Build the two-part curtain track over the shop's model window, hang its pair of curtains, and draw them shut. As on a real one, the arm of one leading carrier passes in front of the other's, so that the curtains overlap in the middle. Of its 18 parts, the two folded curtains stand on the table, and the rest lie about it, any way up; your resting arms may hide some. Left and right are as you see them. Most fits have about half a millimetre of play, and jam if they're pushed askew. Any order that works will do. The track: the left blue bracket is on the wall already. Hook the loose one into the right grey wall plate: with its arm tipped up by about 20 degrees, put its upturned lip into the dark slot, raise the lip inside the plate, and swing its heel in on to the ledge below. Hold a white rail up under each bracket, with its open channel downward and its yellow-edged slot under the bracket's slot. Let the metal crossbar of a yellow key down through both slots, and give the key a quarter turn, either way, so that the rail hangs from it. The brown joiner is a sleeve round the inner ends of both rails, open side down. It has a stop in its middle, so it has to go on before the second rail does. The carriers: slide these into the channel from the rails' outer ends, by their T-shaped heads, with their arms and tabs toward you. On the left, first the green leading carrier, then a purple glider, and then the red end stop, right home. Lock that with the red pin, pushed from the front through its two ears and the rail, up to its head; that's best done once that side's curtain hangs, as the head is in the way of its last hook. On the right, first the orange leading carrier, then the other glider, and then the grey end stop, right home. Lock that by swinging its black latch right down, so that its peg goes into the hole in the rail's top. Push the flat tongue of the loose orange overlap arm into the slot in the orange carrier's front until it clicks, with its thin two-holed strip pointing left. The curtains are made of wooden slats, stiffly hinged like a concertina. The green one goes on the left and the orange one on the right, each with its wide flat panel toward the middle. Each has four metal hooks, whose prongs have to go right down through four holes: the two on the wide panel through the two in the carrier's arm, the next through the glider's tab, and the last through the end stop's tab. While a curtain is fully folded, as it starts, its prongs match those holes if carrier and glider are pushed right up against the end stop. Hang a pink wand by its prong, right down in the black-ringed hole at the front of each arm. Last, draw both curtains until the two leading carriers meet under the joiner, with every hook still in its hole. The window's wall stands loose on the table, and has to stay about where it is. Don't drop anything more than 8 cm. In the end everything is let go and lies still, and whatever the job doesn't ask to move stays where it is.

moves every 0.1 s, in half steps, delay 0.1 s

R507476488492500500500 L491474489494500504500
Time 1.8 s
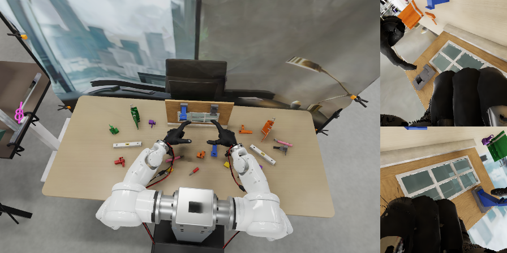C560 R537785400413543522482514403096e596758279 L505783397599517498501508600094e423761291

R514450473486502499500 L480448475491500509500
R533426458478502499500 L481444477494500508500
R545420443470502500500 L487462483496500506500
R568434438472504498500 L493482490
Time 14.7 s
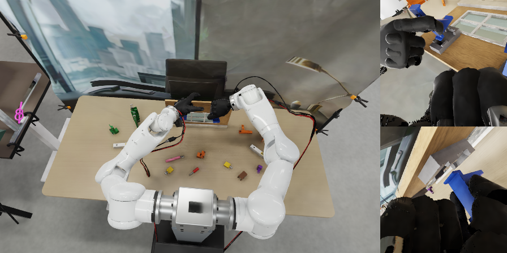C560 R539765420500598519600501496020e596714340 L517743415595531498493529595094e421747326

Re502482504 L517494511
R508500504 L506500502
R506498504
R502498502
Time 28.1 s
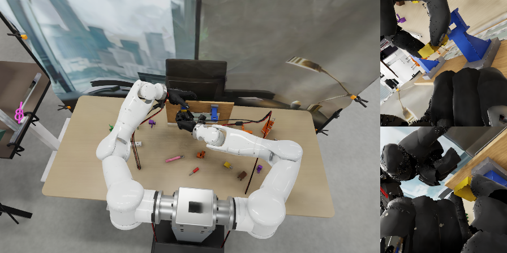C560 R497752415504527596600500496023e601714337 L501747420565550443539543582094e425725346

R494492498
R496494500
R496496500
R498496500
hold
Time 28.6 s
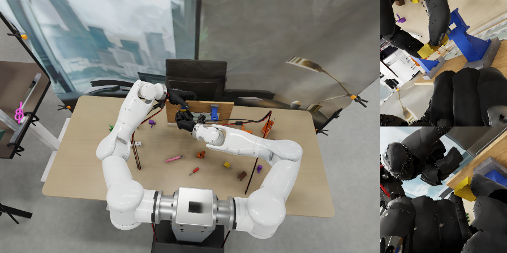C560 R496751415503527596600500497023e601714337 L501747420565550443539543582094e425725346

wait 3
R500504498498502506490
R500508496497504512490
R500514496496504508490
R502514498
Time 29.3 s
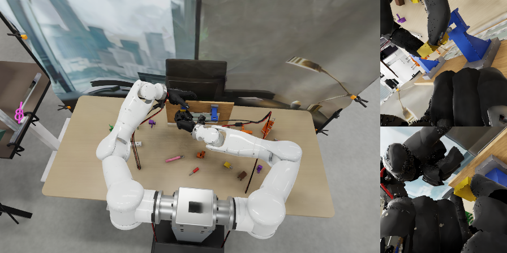C560 R496752414503528596600505495023e601715337 L501747420565550443539543582094e425725346

R502510500
R502510500
R500512500
R500512500
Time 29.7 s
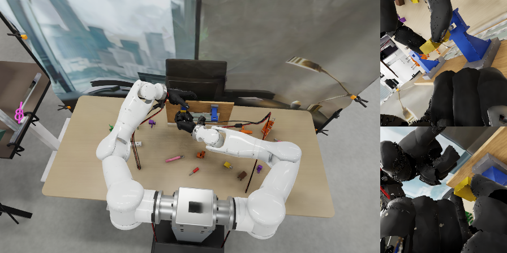C560 R496753414504528596600506495023e601716336 L501747420565550443539543582094e425725346

R500512500
R502512500
R500516500
R500520498
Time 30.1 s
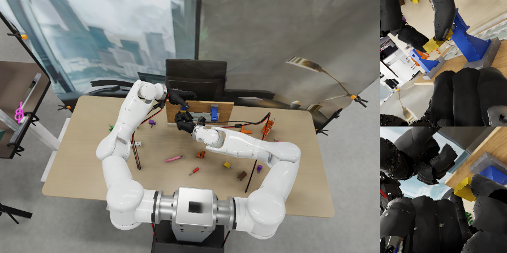C560 R496754415504527596600506494023e600717336 L501747420565550443539543582094e425725346

R500520498
R500500500500500500490
hold
hold
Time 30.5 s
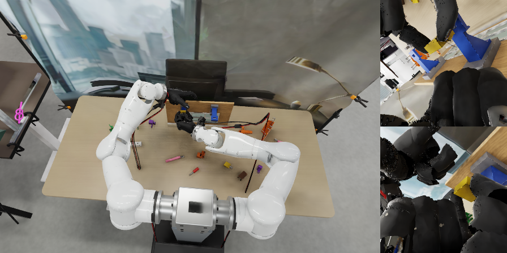C560 R496754415504527596600506494022e600717336 L501747420565550443539543582094e425725346

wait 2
R500496500
R500490500
R500490500
R500488502
R502486502
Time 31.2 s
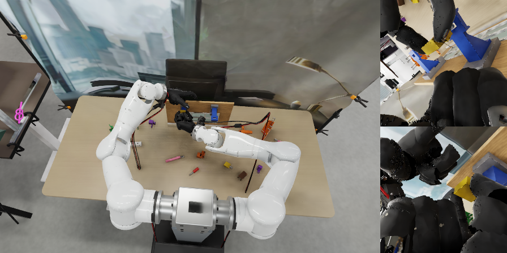C560 R496753415504527596600506495022e600716337 L501747420565550443539543582094e425725346

R502486502
R500492502
hold
hold
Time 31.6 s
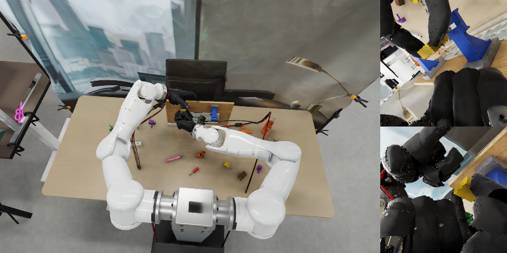C560 R496751415504527596600506495022e601716336 L501747420565550443539543582094e425725346

hold
R502504500506502502490
R504508498510502503490
R502516494
R502516496
R502510500
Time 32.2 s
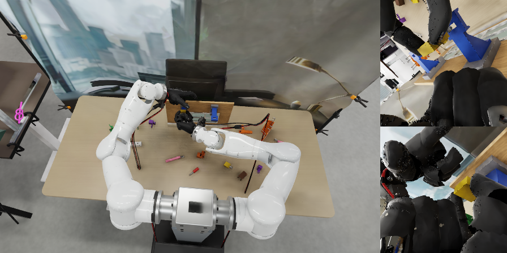C560 R496752414504523597600508494022e601717336 L501747420565550443539543582094e425725346

R502508500
R502506500
R500506500
R500506500
R498504500
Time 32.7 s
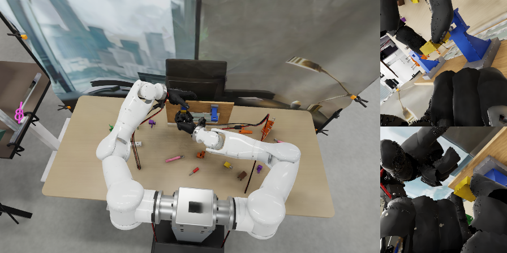C560 R496753414504523597600508494022e601717336 L501747420565550443539543582094e425725346

R498504498
R498504498
R500502498
R502502498
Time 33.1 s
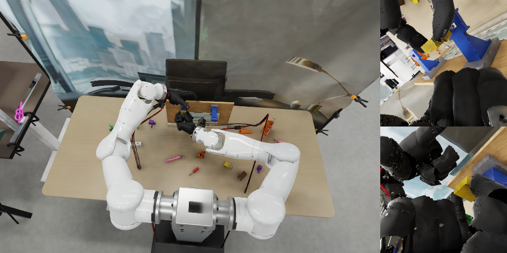C560 R496753414504523597600508494022e600718336 L501747420565550443539543582094e425725346

hold
R504502500
R502500502
R500502504
R498502502
R496500500
R496502498
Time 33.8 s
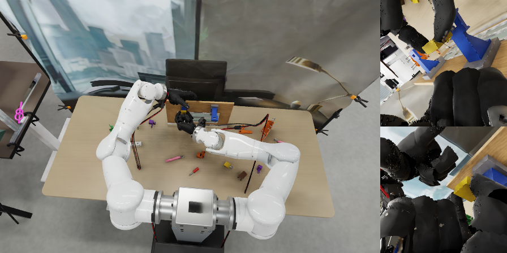C560 R496753415504523597600508494022e600718336 L501747420565550443539543582094e425725346

R498502496
R502502496
R504502496
R506502500
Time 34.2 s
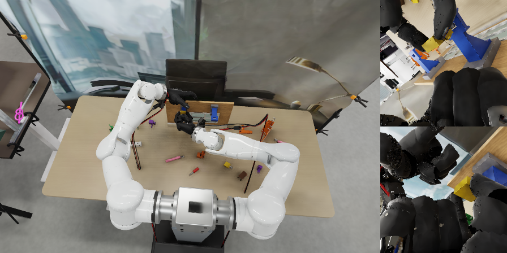C560 R496754414504523597600508494022e600718336 L501747420565550443539543582094e425725346

R506502502
R502504502
R500506502
R500508502
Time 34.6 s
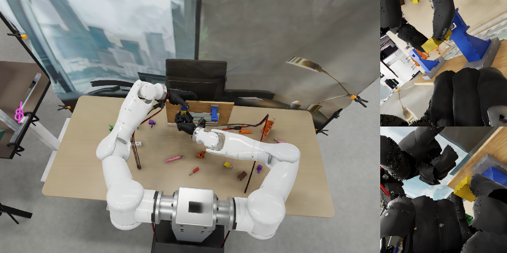C560 R496754414504523597599508494022e600718336 L501747420565550443539543582094e425725346

R500508500
R500512500
R500514500
R500514500
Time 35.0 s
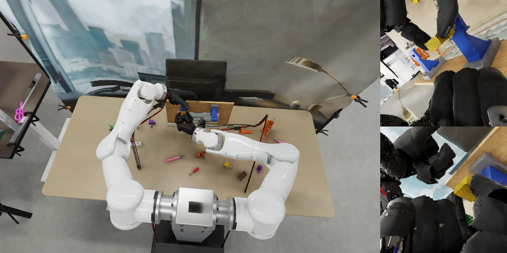C560 R496756414504523597600508494022e600719336 L501747420565550443539543582094e425725346

R500510500
R500508500
R500506500
R500504500
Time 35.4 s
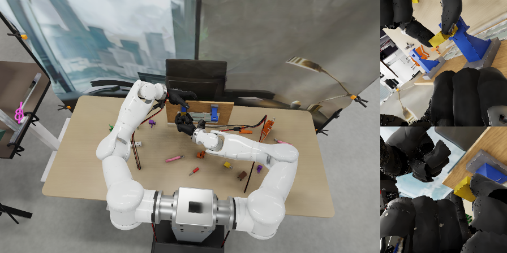C560 R496757414504523597600508494022e600719336 L501747420565550443539543582094e425725346

hold
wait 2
R500502500500500500518
R500500500500500500518
R500500500500500500514
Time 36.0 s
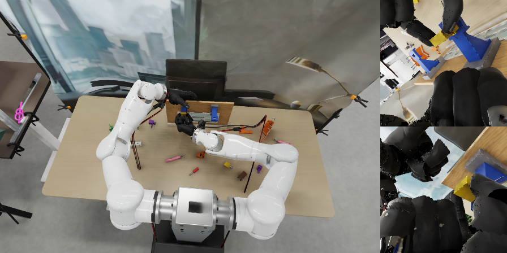C560 R496758414504523597600508494027e600719336 L501747420565550443539543582094e425725346

hold
hold
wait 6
R499498490 L469506492507492492500
R499494478 L441512484513484483500
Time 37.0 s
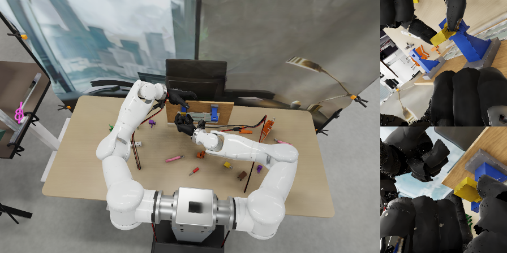C560 R496757414504523597600508494033e600719336 L501747420566550444539541582094e423726344

R500494470 L402528472517478479500
R500494466 L388532463519476479500
R500494472 L375540460517474483494
R501496480 L379542459515476485494
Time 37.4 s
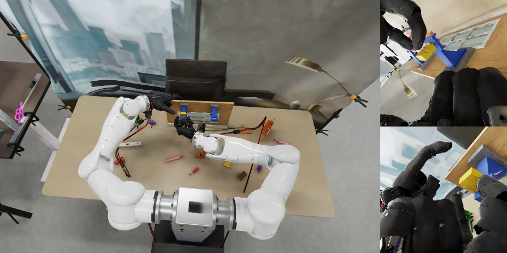C560 R496756409504523597600508494033e601719335 L482751415581545462530525592093e406732326

R504498492 L382544463511478489492
L382548465509478491494
L382548465510478493492
L382552465508478496494
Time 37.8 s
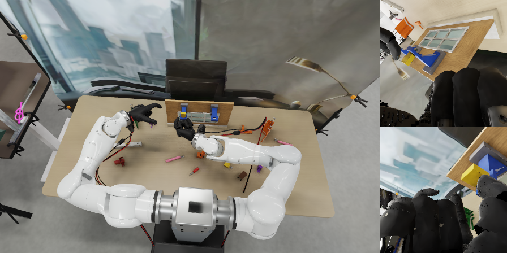C560 R496756407504523597600508494033e602719334 L458758409589540480516512598080e394730307

L382554467506480500492
L382558469504480502495
L382560471504480504492
L382562471502480506494
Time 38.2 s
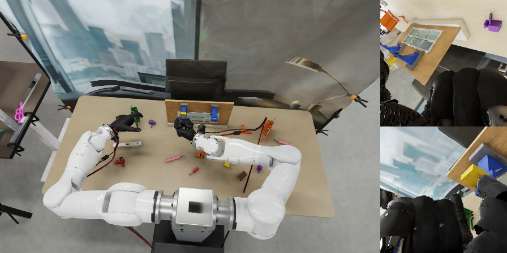C560 R496756407504523597600508494033e602719334 L435768403592539496502506600068e388724296

L386566473502480508491
L388566475503482510494
L390570477501482512490
L393572481501482516493
